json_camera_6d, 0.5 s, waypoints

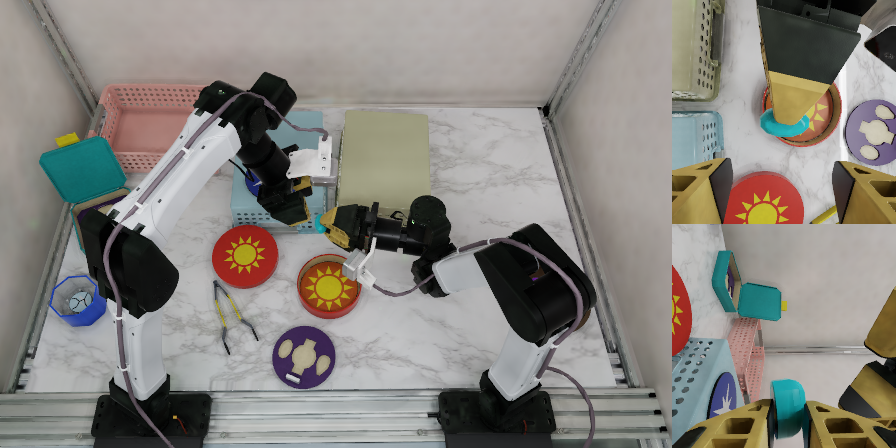R -19 0 911, -98 -17 10, 0 -52 -86, 16. L -52 -33 873, 48 55 69, -3 79 -61, 52. Camera 969, 1 -51 -86
{"right": {"position": [-0.019, 0.000, 0.911], "rotation": [-0.194, 0.840, -0.507, 0.001, -0.517, -0.856], "gripper": 0.016}, "left": {"position": [-0.052, -0.033, 0.873], "rotation": [0.879, -0.267, -0.396, -0.034, 0.792, -0.609], "gripper": 0.052}}

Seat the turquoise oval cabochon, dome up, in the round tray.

{"right": {"position": [-0.019, 0.000, 0.911], "rotation": [-0.194, 0.841, -0.506, 0.002, -0.515, -0.857], "gripper": 0.000}, "left": {"position": [-0.041, -0.020, 0.886], "rotation": [0.853, -0.290, -0.434, -0.010, 0.823, -0.568], "gripper": 0.052}}
